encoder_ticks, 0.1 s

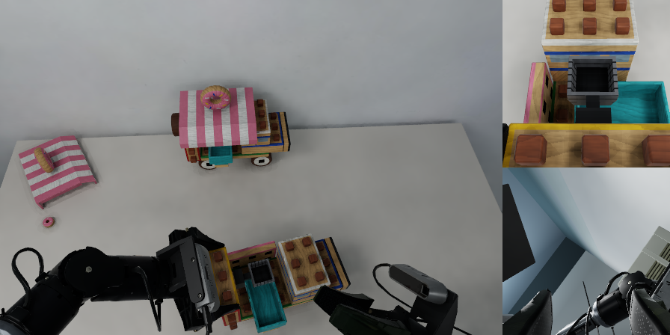R joints 65 38 -8 0 -53 61, 105 -83 363, 39 80 46, 59 17 -79, 44. L joints -26 68 -42 -57 47 84, 193 52 203, 17 -74 -65, -98 -22 0, 95. Camera 14 15 800, 54 -3 -84, -5 -100 0
2783,2477,1955,2048,1442,2746,44,1755,2817,1567,1402,2578,3001,95

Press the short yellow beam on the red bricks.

2772,2475,1957,2036,1452,2758,45,1757,2823,1580,1395,2567,3013,54
